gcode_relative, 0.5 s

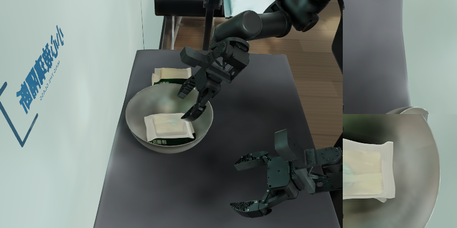R 402 -70 149, 56 11 -82, 18 -98 0, 95. L 267 232 198, 80 -11 -59, -14 -99 -1, 105. Camera 383 639 875, 5 -69 -73, -100 -8 1

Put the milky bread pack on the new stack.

T1 G91 G1 X33.7 Y5.7 Z-40.8 A-0.5 B-0.2 C-0.5 S94.4
